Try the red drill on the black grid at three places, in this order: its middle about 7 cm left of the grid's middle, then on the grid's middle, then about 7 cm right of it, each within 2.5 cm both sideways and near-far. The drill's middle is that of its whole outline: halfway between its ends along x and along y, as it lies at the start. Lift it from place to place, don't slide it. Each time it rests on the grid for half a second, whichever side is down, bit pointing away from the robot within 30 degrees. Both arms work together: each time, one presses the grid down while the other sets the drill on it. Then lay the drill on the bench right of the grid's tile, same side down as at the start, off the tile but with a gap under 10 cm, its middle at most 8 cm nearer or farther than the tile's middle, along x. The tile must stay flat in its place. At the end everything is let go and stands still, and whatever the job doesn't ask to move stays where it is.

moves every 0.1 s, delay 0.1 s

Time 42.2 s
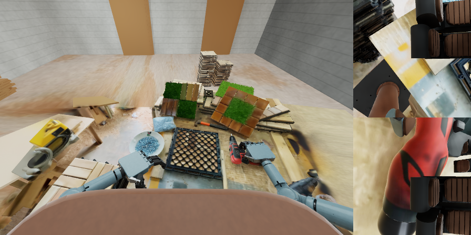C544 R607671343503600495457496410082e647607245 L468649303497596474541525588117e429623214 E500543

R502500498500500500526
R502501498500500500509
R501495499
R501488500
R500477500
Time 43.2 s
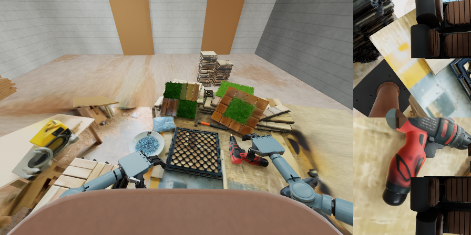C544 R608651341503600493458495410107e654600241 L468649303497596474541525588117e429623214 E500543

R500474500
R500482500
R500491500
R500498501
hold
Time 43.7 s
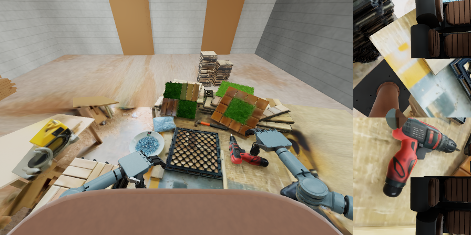C544 R607642341502600494458495409107e656597241 L468649303497596474541525588117e429623214 E500543

hold
hold
hold
hold
hold
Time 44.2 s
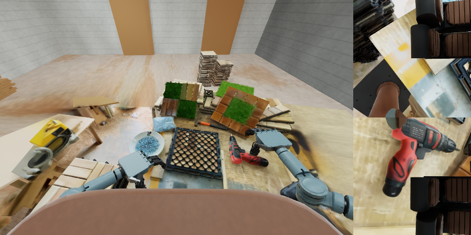C544 R607642341502600494458495409107e656597241 L468649303497596474541525588117e429623214 E500543

hold
hold
hold
hold
hold
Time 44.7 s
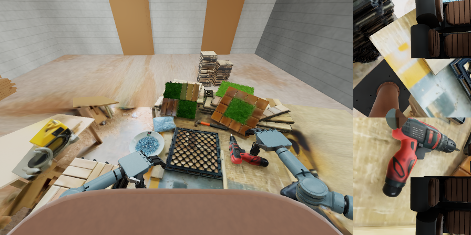C544 R607642341502600494458495409107e656597241 L468649303497596474541525588117e429623214 E500543

hold
hold
hold
hold
hold
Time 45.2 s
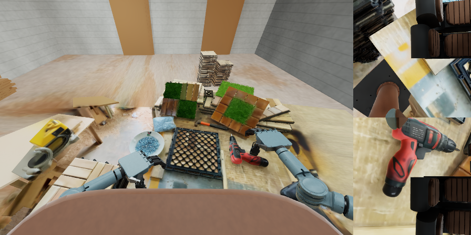C544 R607642341502600494458495409107e656597241 L468649303497596474541525588117e429623214 E500543

done
